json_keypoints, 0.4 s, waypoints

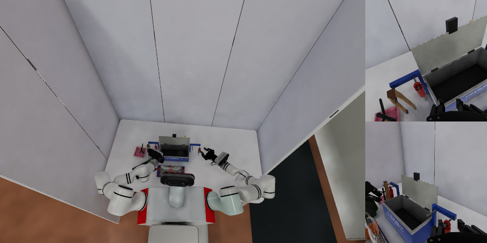R 397 -180 155, 69 64 -34, 68 -74 -1, 31. L 373 126 119, 65 -18 -74, -46 -87 -18, 28. Camera -186 -14 1447, 54 -1 -84, 0 -100 1
{"right": {"points": [314.5, -256.9, 196.0, 380.0, -161.3, 155.6, 414.8, -199.1, 155.2]}, "left": {"points": [295.5, 147.6, 207.5, 362.0, 104.5, 114.2, 384.0, 146.6, 123.0]}}

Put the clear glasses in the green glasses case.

{"right": {"points": [314.7, -258.8, 196.3, 380.4, -163.5, 155.5, 415.2, -201.5, 155.3]}, "left": {"points": [300.8, 120.5, 225.5, 327.1, 70.3, 115.4, 373.6, 108.9, 126.0]}}
